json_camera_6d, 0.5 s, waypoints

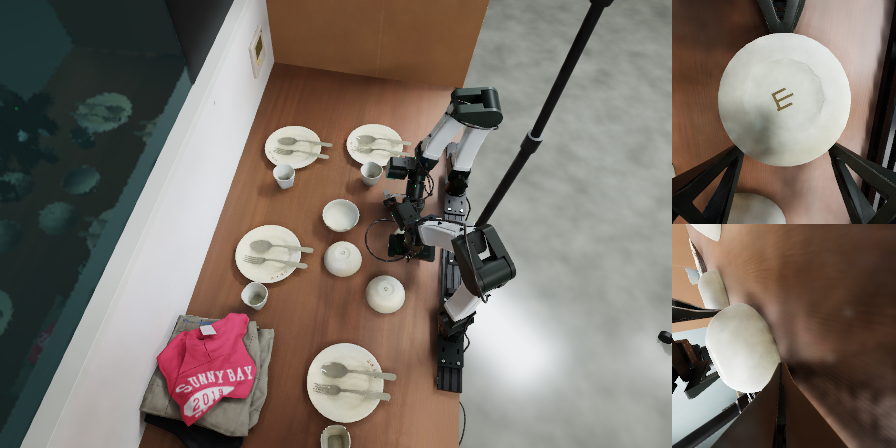R 242 1 1459, -12 99 12, 12 -11 99, 0. L 226 89 1381, 4 30 95, 99 11 -7, 90. Camera 1252, 0 -53 -85
{"right": {"position": [0.242, 0.001, 1.459], "rotation": [-0.986, -0.131, 0.104, 0.118, -0.106, 0.987], "gripper": 0.000}, "left": {"position": [0.226, 0.089, 1.381], "rotation": [0.130, -0.948, 0.291, 0.991, 0.113, -0.075], "gripper": 0.090}}

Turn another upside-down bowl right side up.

{"right": {"position": [0.242, 0.001, 1.459], "rotation": [-0.986, -0.131, 0.105, 0.119, -0.106, 0.987], "gripper": 0.000}, "left": {"position": [0.232, 0.048, 1.365], "rotation": [0.155, -0.970, 0.185, 0.985, 0.139, -0.097], "gripper": 0.089}}
